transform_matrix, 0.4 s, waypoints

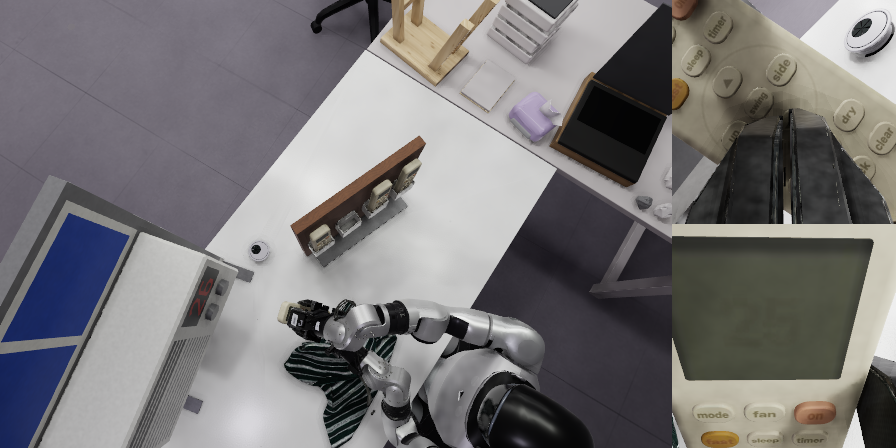R 420 53 199, 64 15 -76, 29 -95 6, 46. L 377 42 171, 97 -13 -21, -24 -70 -68, 0. Camera 352 8 1089, 12 -19 -97, -85 -53 0
right matrix: 0.712 0.292 0.638 0.420 0.258 -0.955 0.150 0.053 0.653 0.058 -0.755 0.199; gripper: 0.046
left matrix: 0.062 -0.240 0.969 0.377 -0.706 -0.697 -0.127 0.042 0.705 -0.676 -0.212 0.171; gripper: 0.000

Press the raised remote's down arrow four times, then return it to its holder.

right matrix: 0.713 0.295 0.637 0.420 0.260 -0.954 0.150 0.053 0.651 0.059 -0.756 0.199; gripper: 0.001
left matrix: 0.043 -0.235 0.971 0.374 -0.691 -0.709 -0.141 0.040 0.722 -0.665 -0.193 0.180
